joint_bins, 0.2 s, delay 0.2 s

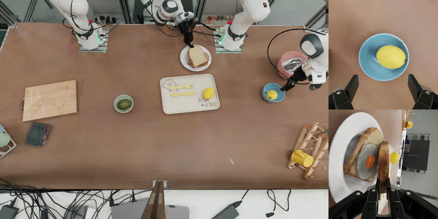R joints -31 -80 115 -97 -15 150 20, 95 215 90, 86 38 -34, 31 14 94, 13. L joints 104 1 -76 -139 1 139 -22, 427 744 155, 0 0 -100, 74 -67 0, 83. Camera 884 8 1035, -33 1 -95, 0 100 1

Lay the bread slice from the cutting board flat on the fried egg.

128 128 128 128 128 128 128 39 128 128 128 128 128 128 128 240
